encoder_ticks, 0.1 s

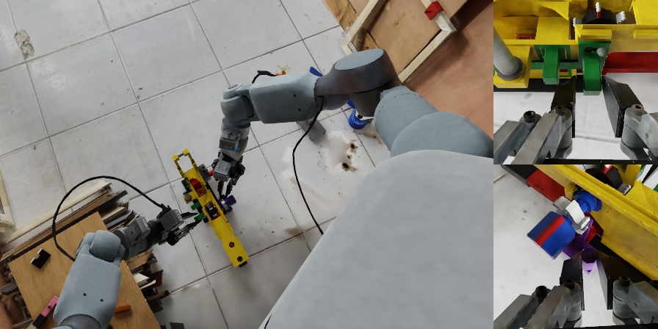R joints -27 55 -43 52 6 25 -59, 350 -143 41, -24 60 -76, 93 36 -1, 14. L joints 10 -75 84 -42 -40 -27 46, 369 -46 54, -29 -70 -65, -93 37 1, 22. Camera 124 44 1181, 19 -26 -95, -80 -60 0
1739,2670,1554,2640,2122,2338,1378,14,2160,1200,3004,1573,1588,1736,2573,22

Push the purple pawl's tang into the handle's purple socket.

1738,2666,1556,2646,2121,2334,1384,29,2138,1229,3004,1537,1587,1740,2584,23
